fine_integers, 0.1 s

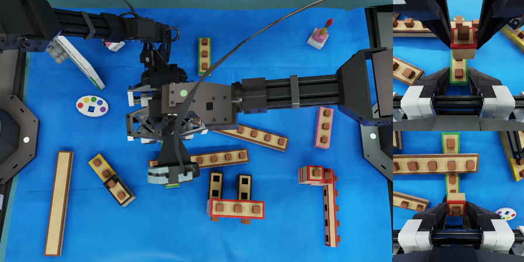R 0 74 70, -1 13 -99, -13 98 13, 30. L 28 77 12, -86 -7 -50, -14 99 10, 31. Camera -163 15 770, 23 -1 -97, 0 -100 1
34,7389,6975,-1972,31250,2118,3043,2758,7655,1171,2053,-20840,-195,3094

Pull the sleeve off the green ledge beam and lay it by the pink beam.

244,8248,9802,-1840,31155,3056,0,2542,8661,-673,2154,-21097,-744,0
